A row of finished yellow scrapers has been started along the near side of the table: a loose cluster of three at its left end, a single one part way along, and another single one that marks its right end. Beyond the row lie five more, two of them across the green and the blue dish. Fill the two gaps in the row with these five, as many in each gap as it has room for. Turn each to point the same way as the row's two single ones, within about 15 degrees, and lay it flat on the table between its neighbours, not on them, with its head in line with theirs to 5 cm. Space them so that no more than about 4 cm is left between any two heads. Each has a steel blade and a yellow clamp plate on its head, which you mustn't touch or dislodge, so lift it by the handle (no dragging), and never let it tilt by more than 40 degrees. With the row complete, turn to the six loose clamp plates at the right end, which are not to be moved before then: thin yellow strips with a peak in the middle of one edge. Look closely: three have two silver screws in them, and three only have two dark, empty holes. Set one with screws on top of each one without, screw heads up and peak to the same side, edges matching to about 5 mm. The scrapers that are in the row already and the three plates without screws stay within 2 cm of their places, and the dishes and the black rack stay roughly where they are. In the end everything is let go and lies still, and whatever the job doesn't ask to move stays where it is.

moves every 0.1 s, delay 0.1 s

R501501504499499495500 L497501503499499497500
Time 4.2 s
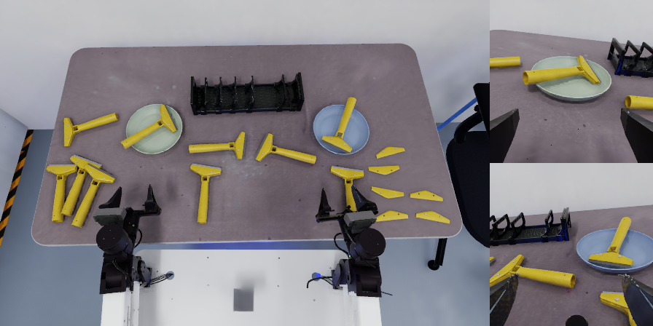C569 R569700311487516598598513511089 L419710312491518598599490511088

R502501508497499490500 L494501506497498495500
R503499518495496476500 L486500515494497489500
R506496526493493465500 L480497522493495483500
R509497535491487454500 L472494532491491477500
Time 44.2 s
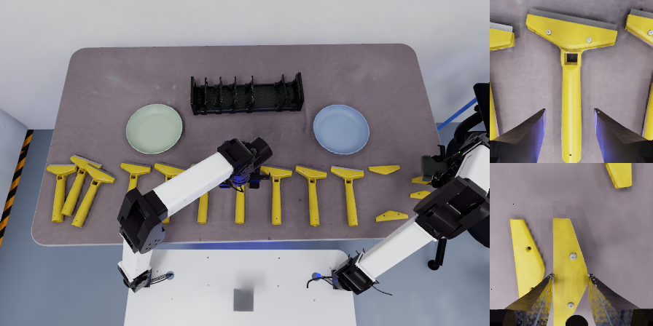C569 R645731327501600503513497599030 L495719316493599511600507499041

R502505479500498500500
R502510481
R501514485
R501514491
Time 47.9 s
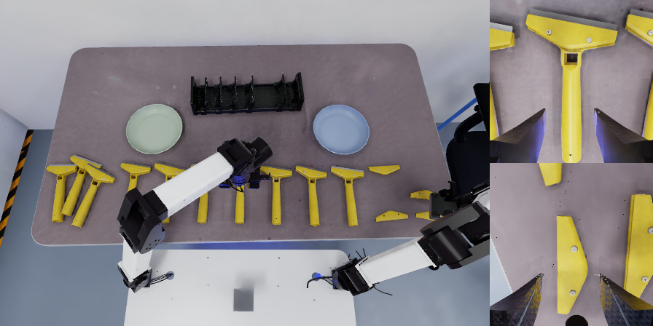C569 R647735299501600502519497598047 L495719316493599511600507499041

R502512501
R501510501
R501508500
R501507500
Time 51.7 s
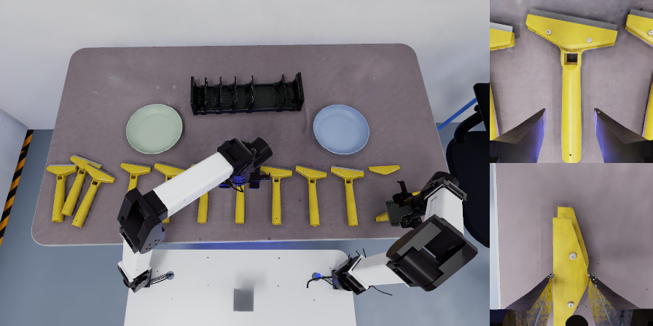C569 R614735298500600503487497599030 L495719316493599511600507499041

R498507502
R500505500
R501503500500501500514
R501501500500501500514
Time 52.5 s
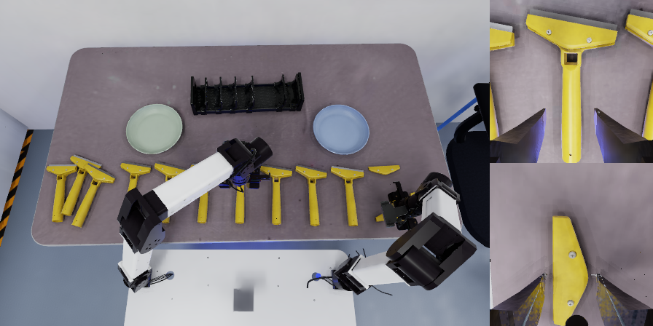C569 R613737299501600503488497599042 L495719316493599511600507499041

hold
R500491499
R500482500
R501463500
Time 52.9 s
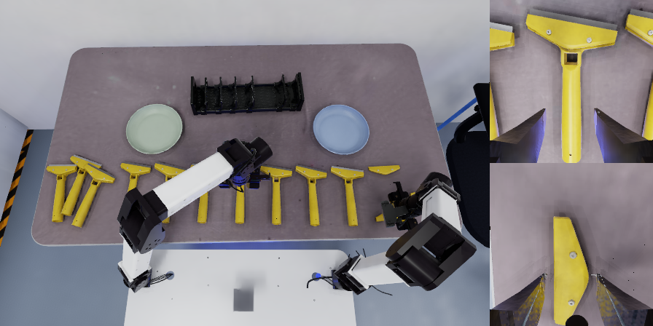C569 R613736299501600503488497599042 L495719316493599511600507499041

R500450499
R499456498
R497470496
R497486496
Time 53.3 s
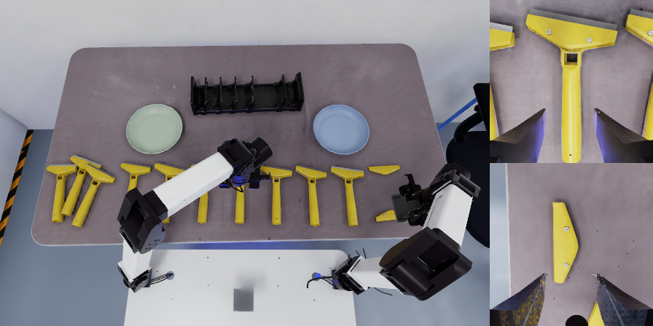C569 R613720299502600504488496599042 L495719316493599511600507499041

R499494498
R500498500
R501498500
R501498500
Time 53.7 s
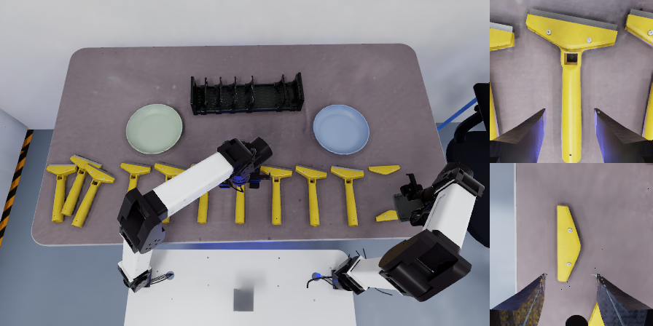C569 R613718299501600503489497599042 L495719316493599511600507499041

R501498500
hold
hold
hold
hold
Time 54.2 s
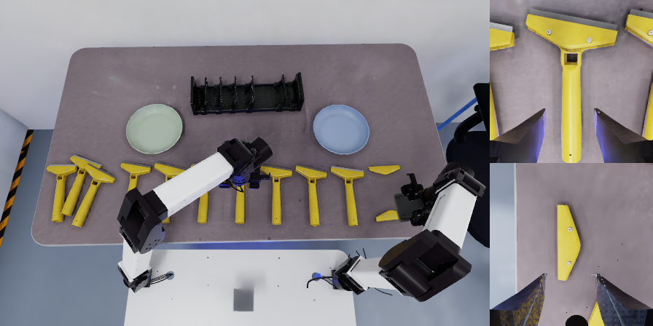C569 R613718299501600503489497599042 L495719316493599511600507499041

hold
hold
hold
hold
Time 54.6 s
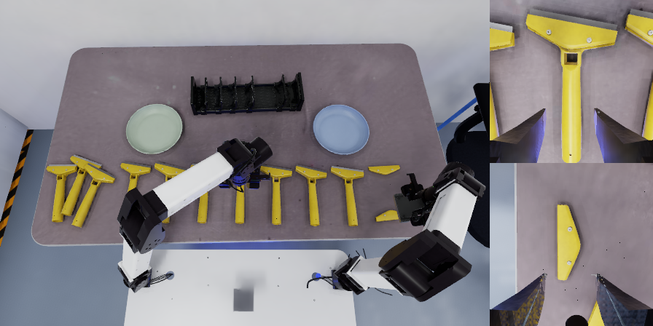C569 R613718299501600503488497599042 L495719316493599511600507499041

hold
hold
hold
hold
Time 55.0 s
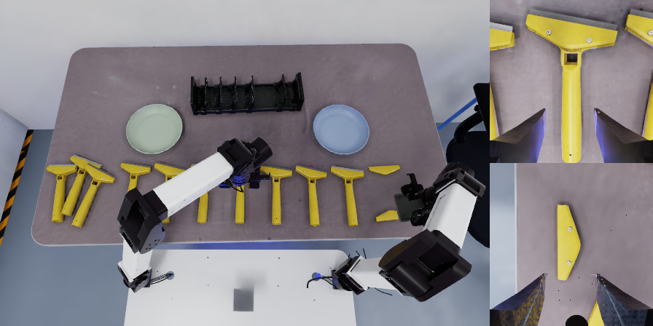C569 R613718299501600503488497599042 L495719316493599511600507499041

hold
hold
hold
hold
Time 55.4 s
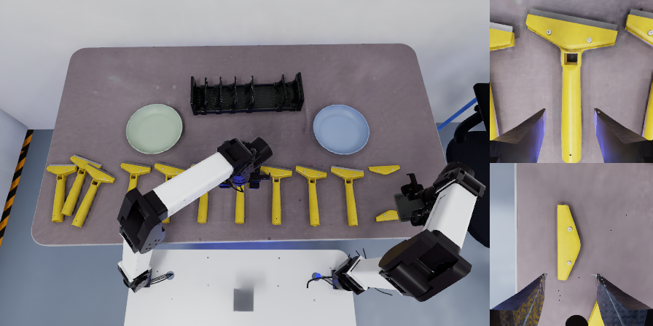C569 R613718299501600503488497599042 L495719316493599511600507499041

done
